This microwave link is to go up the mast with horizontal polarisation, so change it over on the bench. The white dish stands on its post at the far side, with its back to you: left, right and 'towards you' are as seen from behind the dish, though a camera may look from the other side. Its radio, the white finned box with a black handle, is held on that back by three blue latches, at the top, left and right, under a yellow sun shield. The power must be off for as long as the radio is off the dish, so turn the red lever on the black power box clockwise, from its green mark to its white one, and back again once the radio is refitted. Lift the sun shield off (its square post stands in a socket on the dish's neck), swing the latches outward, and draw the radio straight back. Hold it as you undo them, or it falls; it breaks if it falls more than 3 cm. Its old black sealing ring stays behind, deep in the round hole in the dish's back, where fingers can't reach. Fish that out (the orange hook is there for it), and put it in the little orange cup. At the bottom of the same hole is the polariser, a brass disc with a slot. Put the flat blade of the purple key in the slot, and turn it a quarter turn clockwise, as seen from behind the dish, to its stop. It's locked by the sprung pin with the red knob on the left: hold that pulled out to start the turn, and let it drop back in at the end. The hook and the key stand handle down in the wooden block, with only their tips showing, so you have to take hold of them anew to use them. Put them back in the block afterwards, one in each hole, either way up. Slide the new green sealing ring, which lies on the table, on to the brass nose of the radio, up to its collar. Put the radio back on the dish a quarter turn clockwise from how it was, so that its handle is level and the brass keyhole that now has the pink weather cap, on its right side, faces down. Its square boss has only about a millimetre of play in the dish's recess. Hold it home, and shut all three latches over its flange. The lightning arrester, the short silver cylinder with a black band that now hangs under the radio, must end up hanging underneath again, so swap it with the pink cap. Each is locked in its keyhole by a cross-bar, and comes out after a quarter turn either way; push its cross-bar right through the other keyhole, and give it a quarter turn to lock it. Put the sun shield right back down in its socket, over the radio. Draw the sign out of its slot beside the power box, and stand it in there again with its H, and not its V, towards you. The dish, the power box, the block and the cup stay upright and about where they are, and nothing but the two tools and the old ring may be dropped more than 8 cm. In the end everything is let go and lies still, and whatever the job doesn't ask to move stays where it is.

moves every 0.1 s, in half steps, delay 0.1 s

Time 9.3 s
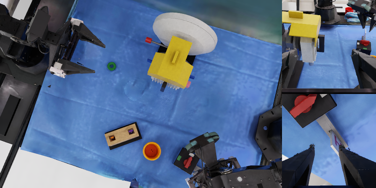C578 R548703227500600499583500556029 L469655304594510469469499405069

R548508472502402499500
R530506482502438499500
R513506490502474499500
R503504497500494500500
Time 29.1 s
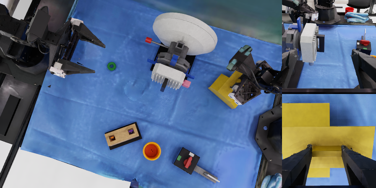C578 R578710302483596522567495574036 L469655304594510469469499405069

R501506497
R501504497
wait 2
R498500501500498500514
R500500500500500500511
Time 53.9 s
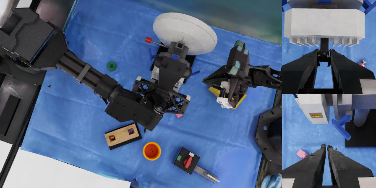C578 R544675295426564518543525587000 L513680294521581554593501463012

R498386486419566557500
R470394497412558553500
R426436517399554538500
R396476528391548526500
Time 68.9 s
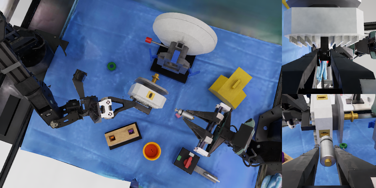C578 R526674271414499550550501586017 L492675279596519521523404482012

R491500497499512498490 L515482502526506549490
R491500497501512497490 L513482500524506549490
R491500497499512498490 L514480498523504547490
R492500494499510496490 L514478498523504547490
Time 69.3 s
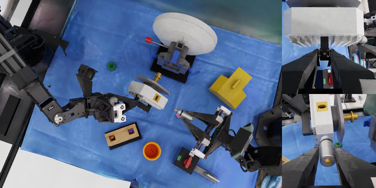C578 R526674271418500557557501582017 L493674280584548525554426460012

R492500494499510496490 L514478498523504547490
R488500495499512498490 L513484500524504549490
R487500498501514497490 L515484500524504549490
R477500507501510497490 L514484498526504549490
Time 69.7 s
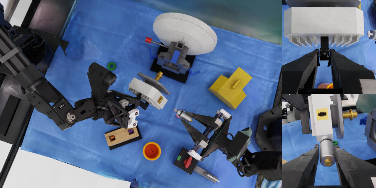C578 R525674270422501563563501578017 L494672280566567533572456446012

R469500516 L514482498526504549490
R463500522 L514482498526502549490
R461500531 L515482500526504549490
R471500522 L512484498515502529490
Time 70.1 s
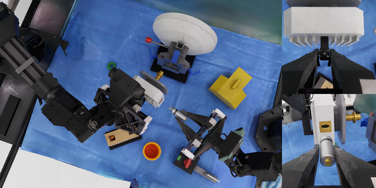C578 R520674273423502564564501577017 L495671281543578546578493438012

R481500512 L510488497503498510490
R489500504 L511488495
R491500505 L511490495
R493500504 L511488496
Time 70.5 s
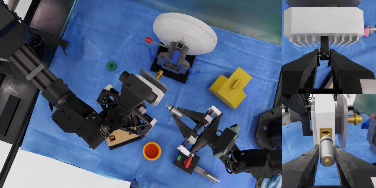C578 R519674274423502564564501577017 L495670281538579548579500439012

R494500506 L511490496
R495500504 L510492497
R497500503 L506496498
L504498501
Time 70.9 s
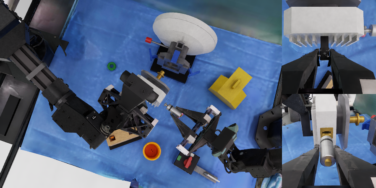C578 R518674274423502564564500577017 L496669280539579547579498439012

hold
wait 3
R497498505
R494496508
R495496510
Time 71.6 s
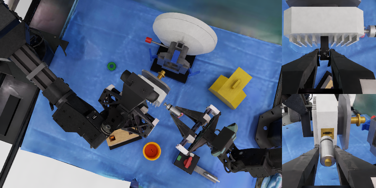C578 R518674275424501564564500577017 L496669280539579547579497439012

R494498508
R491498505
R493500504
R493502504
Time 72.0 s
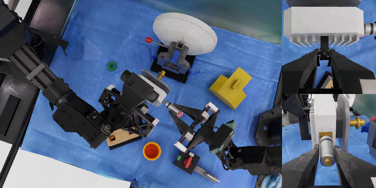C578 R517673276424501564564500576017 L496669280539579547579497439012

R493502504
R494502502
hold
hold
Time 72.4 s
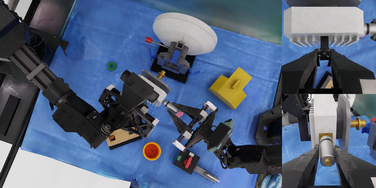C578 R516674277424502564564500576017 L496669280539579547579497439012

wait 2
R496500501
R495500504
R494500506
R492500509
R495498506
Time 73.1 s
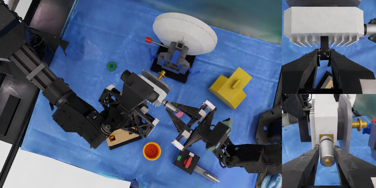C578 R515674278423502564564500577017 L496669280539579547579497439012

hold
R499500503475500520490
R499500503449498539490
R499500503435498547490
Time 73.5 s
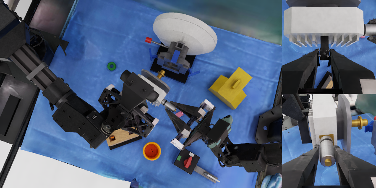C578 R514674278423502564563519575017 L496669281539579548579498439012

R501498504432500551490
R504494505432500551490
R504492505434500550490
R504492505434498552490
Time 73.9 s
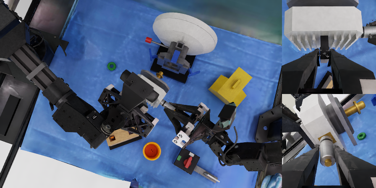C578 R514675278422506562549568555017 L496669281539579548579498439012

R504490505436498551490
R503490503436498551490
R504488505436498551490
R504490505436498549490
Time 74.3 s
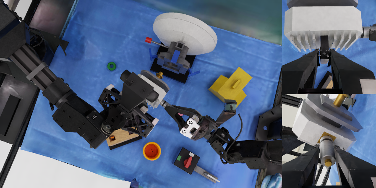C578 R514676278420507559521596517017 L496669281539579547579498439012

R503488503436498551490
R503488503462498533490
R503488503487500512490
R504490505
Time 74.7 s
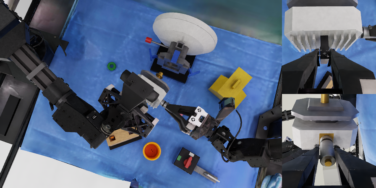C578 R514676278418507557500599489017 L496669281539579547579498439012

R504490505
R504490505
R504490505
R504492505
R501492504
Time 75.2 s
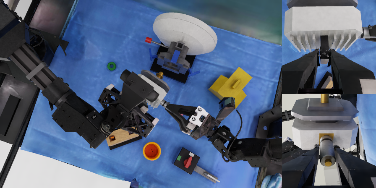C578 R514675278418507557500599488017 L496669281539579547579497439012

R501492504
R501494504 L497504497
R501496502 L497504499
L497504497
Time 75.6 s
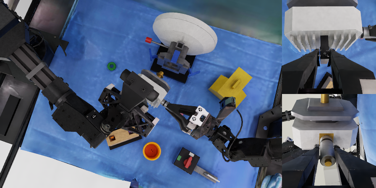C578 R514675278419506558500599489017 L497668281540579547579497439012

R500496500 L497502499
R501494502 L497502497
R500496500 L497504499
R500498500501500502540
R500498500501500502540
R500502500500500500533
R498512494497498497513 L499498503
R507512483 L499496504
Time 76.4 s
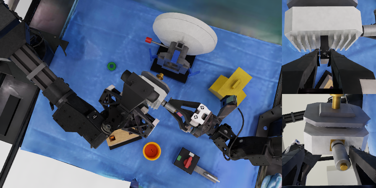C578 R515673279419504558498600490057 L497669280539579546579497439012

R518510478 L499498504
R529510472 L501496502
R532510469
R544510461501496496500
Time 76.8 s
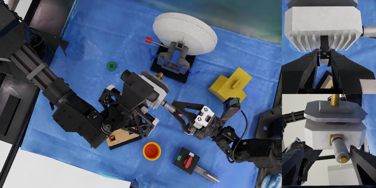C578 R518672277419504558497599489058 L496669280539579547579497439012

R557510453498494494500
R560508450491472490500
R554502452483450486500
R556502451483438480500 L531520492505490496490
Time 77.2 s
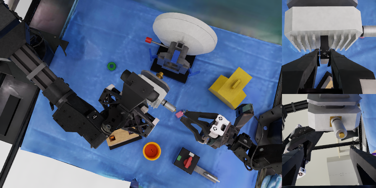C578 R527670268411508545501599483058 L496669281539579547579497439012

R560502450488438476500 L564542484508478493490
R562506443501440468500 L584558482510470491490
R562510437513442462500 L588560487509466489490
R553510429527446454500 L573570498505472490490
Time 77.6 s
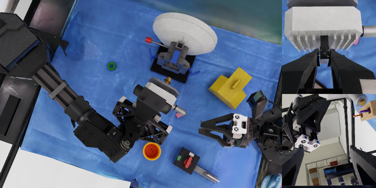C578 R537666259403521510519597483058 L508679276535574557586497450012

R544510426540448446500 L554576504504478492490
R517500426551454440500 L531584507501488496490
R498496432558460436500 L518584509501494496490
R477498438568468437500 L515572527
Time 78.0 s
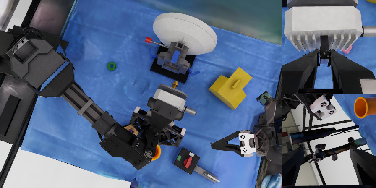C578 R542665248412547494547588511058 L514692275533572561590495457012

R464502444573476438500 L516562543
R454502452577488445500 L521544561
R451500457579498452500 L524534570
R453498462579508463500 L519530561
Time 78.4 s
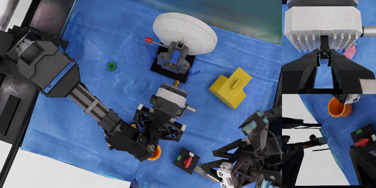C578 R535663239437576516570547553058 L518703282534572561590495456012

R455498464577514472500 L512526545
R459494469574520483500 L504524526
R461492470575524491500 L500526513
R464490471573528498500 L497518509
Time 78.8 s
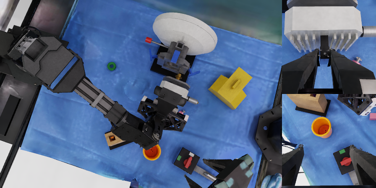C578 R527662234450567555580512558058 L520707287534572561590495457012

R468488472571532505500 L497508509
R471488473567538513500 L497506509
R473486475563540520500 L496506508
R475486474558544526500 L496506508
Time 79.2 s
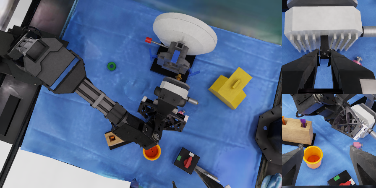C578 R521660230463536586591495542058 L520708287534571561590494457012

R475484474556544531500 L494504508
R488488481536530522500 L496504508
R500492487519514513500 L495504506
R505492496506506506500 L497502505
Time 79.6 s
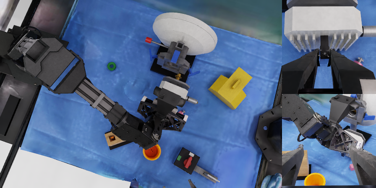C578 R517659227476510597597498524058 L520708287534571562590495457012

R506494498502504506500 L499502504
R506496498
R506496500 L499500504
R504496499 L499500504
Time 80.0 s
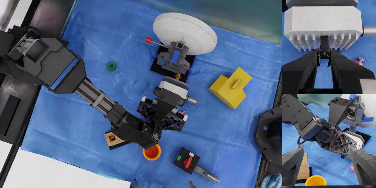C578 R517658227477509597597500523058 L519708287533571562590495457012

hold
hold
hold
hold
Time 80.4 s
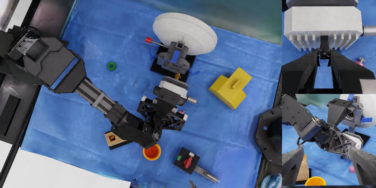C578 R518658227478509597597500522058 L519708287533572562590495458012

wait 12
L500500500500500500519
L502498499500500500519
L499500498500502500515
L497500490
L498500486
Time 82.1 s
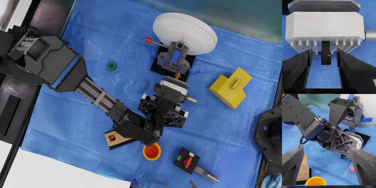C578 R518658227478509597597500522058 L520709289532572562591495459031

L498496488
L499498490
L500500492
L501498496
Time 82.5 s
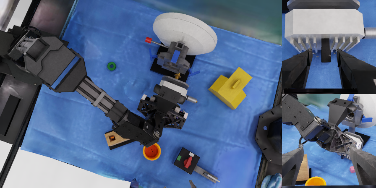C578 R518658227478509597597500522058 L519709288533572562591495458031

L496466487
L492434480
L489418470503510497500
L485422467507522496500
